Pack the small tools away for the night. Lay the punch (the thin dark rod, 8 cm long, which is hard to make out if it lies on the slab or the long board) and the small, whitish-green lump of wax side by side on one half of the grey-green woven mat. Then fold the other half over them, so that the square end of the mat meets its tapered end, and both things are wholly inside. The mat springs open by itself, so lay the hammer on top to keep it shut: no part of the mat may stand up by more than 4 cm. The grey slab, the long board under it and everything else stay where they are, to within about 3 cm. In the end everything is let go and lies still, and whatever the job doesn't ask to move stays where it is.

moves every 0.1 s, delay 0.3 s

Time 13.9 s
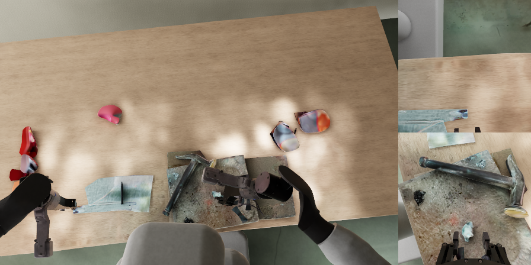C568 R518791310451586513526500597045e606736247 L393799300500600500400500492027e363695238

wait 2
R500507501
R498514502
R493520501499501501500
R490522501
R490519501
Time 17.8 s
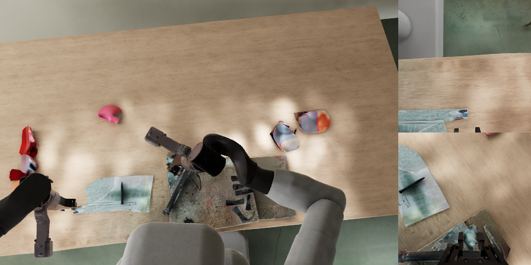C568 R474783334457587525549500587023e577736291 L393799300500600500400500492027e363695238

R452529467498505501490e461510496
R458532468500504499490
R468536473499504499490
R476538477499504500490
R490531488499503500490e490501498
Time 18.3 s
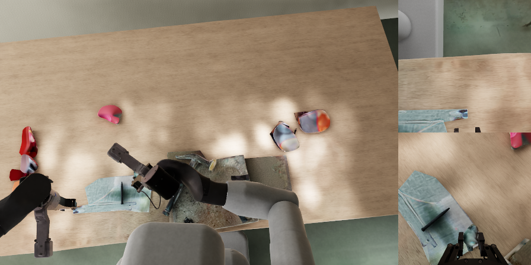C568 R448795324460586530559500581023e553745290 L393799300500600500400500492027e363695238

R496523492e497497503
R500513501
R501509500
R500504499500500500514
R500502499500500500509
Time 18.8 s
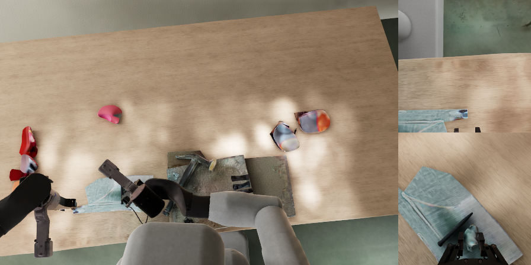C568 R440809317461587531563501578023e545748287 L393799300500600500400500492027e363695238

R500501500500500500507
R500501500
hold
hold
hold
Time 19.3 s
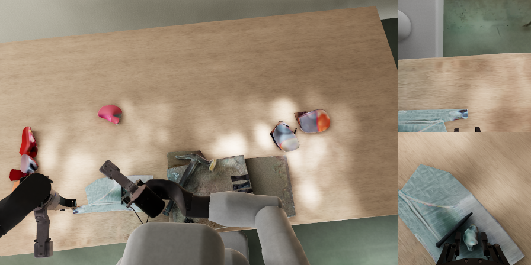C568 R440810317461587531563501578032e545748288 L393799300500600500400500492027e363695238

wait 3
R502490498 L501508500
R504480497 L501515500
R505479498501490501500 L500523498
R505484499502481501500 L500526498
R510487504503478500500 L499523498
R511487505503477501500e523460534 L499519499
R514487508504477501506e523454533 L499513499
R516486510504478500506 L499508499
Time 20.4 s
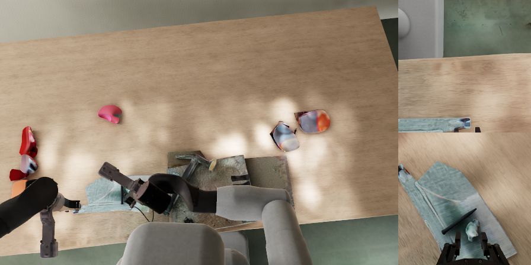C568 R442802315453586522544501590032e551741294 L394809300500600500400500492027e364694244

R518486509503478500507 L499504500500500500473
R519486510503478501500 L499502500500500500473
R522486512503478501505 L499501500500500500484
R524487513503478501500 L499501500500500501492
R527488515503478501500 L499501500500500501492
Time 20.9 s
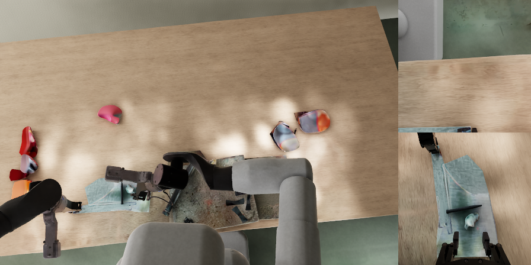C568 R448797315446584504507499600039e560723306 L393812300500600500400500492013e364695247

R528490516502479501500 L500501500500500500492
R528492516502479501500
R527493516502479502500
R529494516501479502500e503494500
R531495517500479501500e500499500
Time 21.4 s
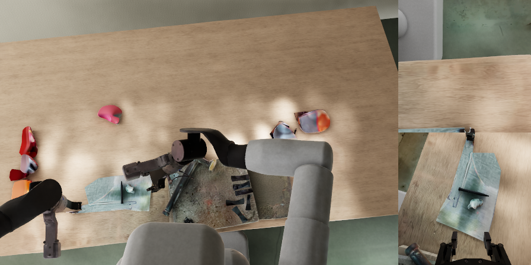C568 R459791319445582483464496593043e566706310 L393812300500600500400500492009e364695247

R531496517500479502500
R531498517500479502500
R537501518500479502500
R541504519500479502500
R534506516500485501500
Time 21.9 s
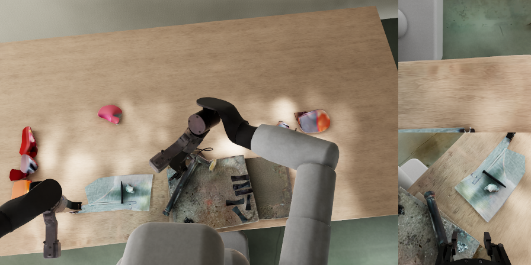C568 R477788327455580459426493567043e566703311 L393812300500600500400500492009e364695247

R524506512500490501500
R511503505499495501500e490497502
R501501502e494494502
hold
hold
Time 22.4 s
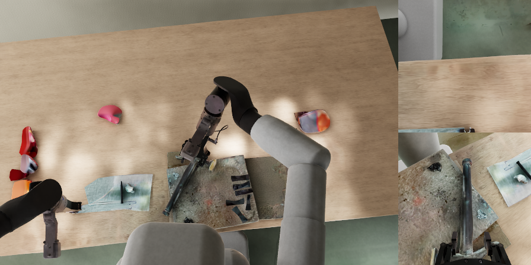C568 R493790333464578448412491547043e561705311 L393812300500600500400500492009e364695247

R498499501
R498499501
hold
hold
hold
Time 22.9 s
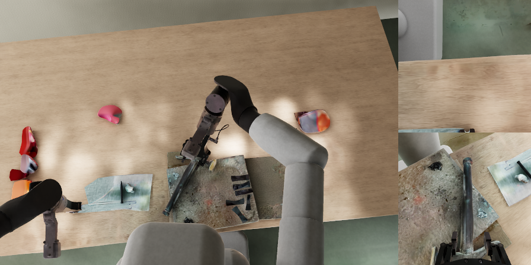C568 R493790333465578448412492547043e560705312 L393812300500600500400500492009e364695247

R498506496
R497512492
R496520486
R495524485e492502501
R496521486e490500501
R499516490
R499510495
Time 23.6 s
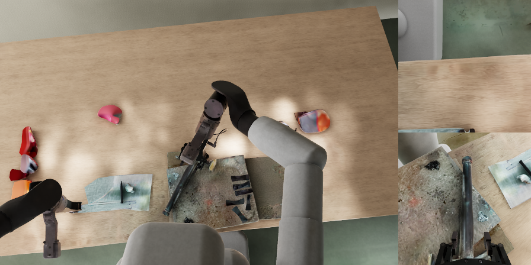C568 R491795331464578449412491547043e559706311 L393812300500600500400500492009e364695247

R499507495
R500504497500499500460
R500502498500499500460
R500502498500500500470
R499502499500500500476
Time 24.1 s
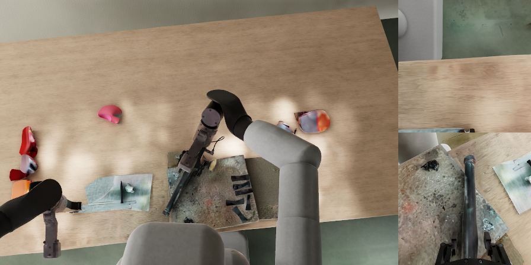C568 R490801327465578449412491546030e557706312 L393812300500600500400500492009e364695247

R500502499500500500476
R500502499500500499476
R500497499
R500493499
R500484499
R500477502e503478503
R499476504e502477503
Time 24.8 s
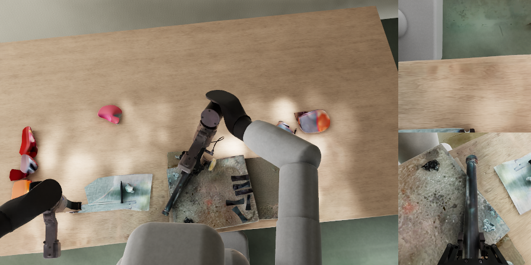C568 R490801327466579448411492546024e557706312 L393812300500600500400500492009e364695247

R501479504
R499487502
R500494502
R499497501
R499497502
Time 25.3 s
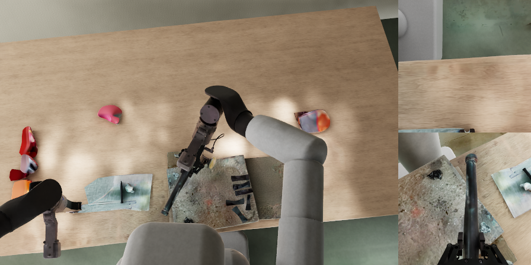C568 R490792326467579448411492546024e558699313 L393812300500600500400500492009e364695247

R499497502
R499497502
R499497502
R499498501
hold
hold
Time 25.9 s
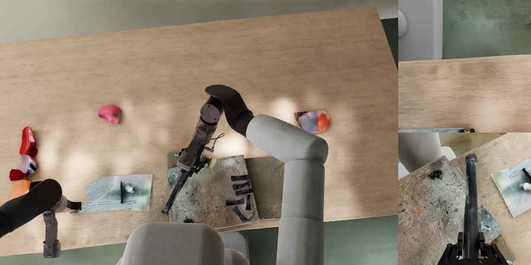C568 R490792327466579448411492546024e559698313 L393812300500600500400500492009e364695247

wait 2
R497498502499502501490 L501492500
R494497504499504501490 L502485500500499501492
R488496509500506500490 L507472502501499502492
R484495511499508500490 L511462502502500503492
R480493512499509501490 L518460504502500503492
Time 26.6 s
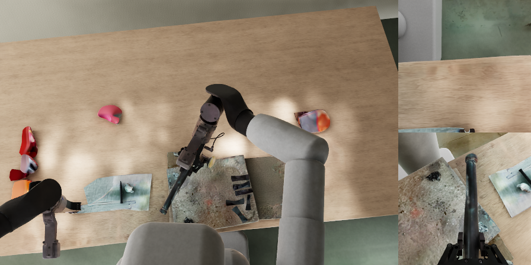C568 R489791327465578449412492547024e559698313 L393811299499600500400499492009e364695246

R482494511499509501490 L522462504501501503492
R482495511500509501490 L527465505501502503492
R481495511500509501490e492496501 L530468506502501504492
R481493511499509501490e491496501 L534473506502502504492
R483494512500509500490 L536476505501503503492
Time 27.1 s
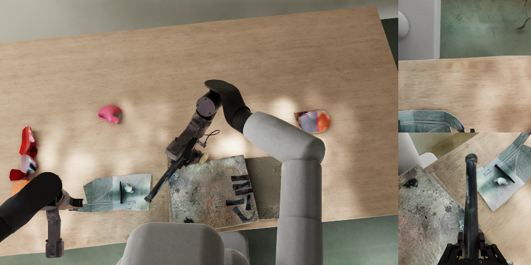C568 R481788333456577454421492561024e556698313 L400793299492600499401492490009e364694243

R483494513500509500490 L538481505500502503492
R482493512499508501490 L540485505501502504492
R481492512500509501490 L542490505501503504492e519489553
R481494512500509501490 L542495504500503503492
R485494508500506501490 L541501504499502504492
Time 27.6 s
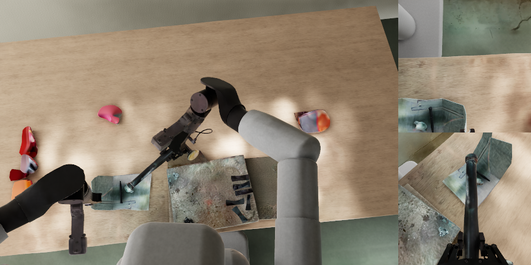C568 R472784339448576461433492573024e554697313 L417782301485599500402485490009e367690258

R488496506500505501490 L541506503499502504492e540486557
R495498503 L539511503500502504492
R497499500 L536515504500502504492
R498500499 L535521502499502504492e550500542
R498500499 L534524501499501504492e554500538
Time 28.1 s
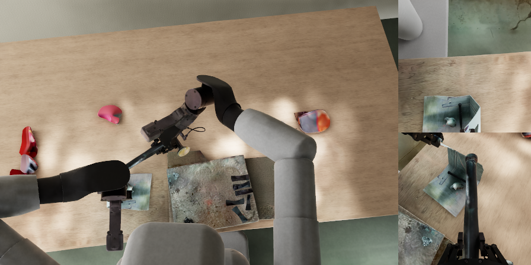C568 R465782344443575468443492582024e552696313 L437782303478598500403478492009e381686285

R498500499 L528528502499501505492
R498500499 L526532502499501504492
L521537499499501504492e547514519
Re502506500 L517539499499500504492e548512516
Re502506500 L509529501499500504492
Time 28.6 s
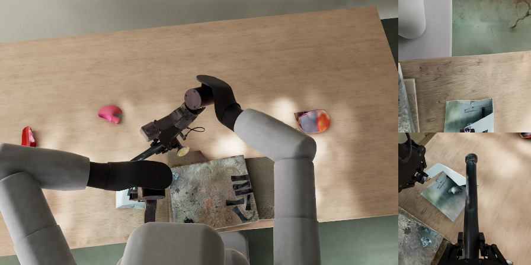C568 R465782344443575468443492582024e552697313 L454794305471596499405471493009e405688304

L505521500
L502511499
L501504499e508498502
Le507496501
hold
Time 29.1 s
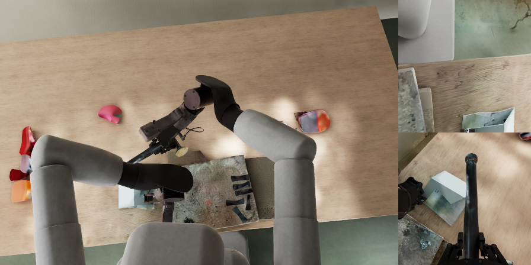C568 R464781344442575468443491582024e552698313 L460808305466594498406466494009e421694310

hold
hold
R492502498500499500490
R484504497499497501490
R470510489499495503490
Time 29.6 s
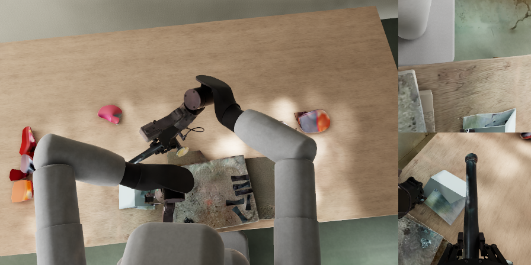C568 R464782344442575468443491582024e550699313 L460809305466594498406466494009e423694310

R461515483498495504490 Le507495501
R463521472498494503490 L498500499e507494501
R468524466498494503490 L497500501
R478527463498493503490e489527492 L496501498
R484529462498494503490e493528491 L495502498
